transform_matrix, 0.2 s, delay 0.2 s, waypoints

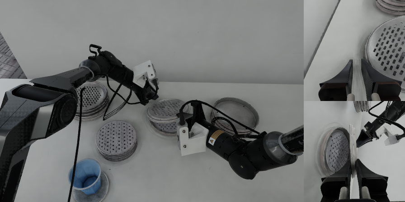R 377 -60 67, 80 50 -34, 29 18 94, 12. L 515 26 32, 15 -70 -70, -98 -20 -1, 16. Camera 23 48 496, 70 -3 -71, -1 -100 3
right matrix: -0.529 0.286 0.799 0.377 0.848 0.177 0.499 -0.060 0.001 0.942 -0.337 0.067; gripper: 0.012
left matrix: 0.133 -0.979 0.152 0.515 -0.689 -0.202 -0.697 0.026 0.713 -0.012 -0.701 0.032; gripper: 0.016

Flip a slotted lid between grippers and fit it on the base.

right matrix: -0.532 0.281 0.799 0.377 0.847 0.177 0.501 -0.063 -0.001 0.943 -0.333 0.064; gripper: 0.000
left matrix: 0.129 -0.980 0.150 0.513 -0.696 -0.197 -0.690 0.023 0.706 -0.015 -0.708 0.023
